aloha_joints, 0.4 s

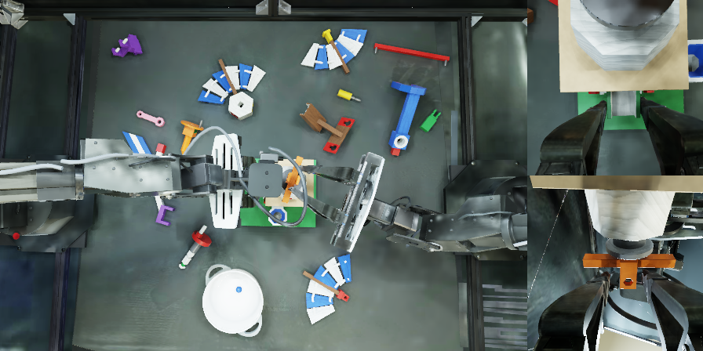R joints 9 -2 58 -145 61 -18, 41 -50 206, 35 94 0, -94 35 0, 27. L joints 7 5 26 -6 27 9, 42 22 91, 1 -51 -86, -100 -1 -1, 28. Camera 2 -4 694, 9 2 -100, 1 -100 -2
[0.117, 0.091, 0.458, -0.096, 0.478, 0.161, 0.47, 0.149, -0.038, 1.015, -2.531, 1.071, -0.323, 0.45]

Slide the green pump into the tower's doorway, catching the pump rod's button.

[0.117, 0.094, 0.452, -0.103, 0.470, 0.168, 0.00, 0.200, -0.086, 1.074, -2.486, 1.093, -0.342, 0.46]
